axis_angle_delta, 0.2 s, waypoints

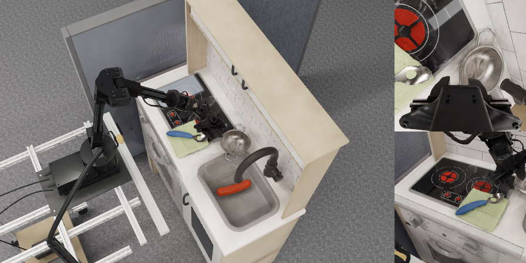R 348 -81 126, 35 -33 -88, 75 -46 47, 27. Camera -11 -675 1336, 22 45 -87, 90 -44 0

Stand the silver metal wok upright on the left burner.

position: 0.3 -0.5 -1.2; rotation: 0.66 0.70 -0.27 0.2; gripper: 2.7
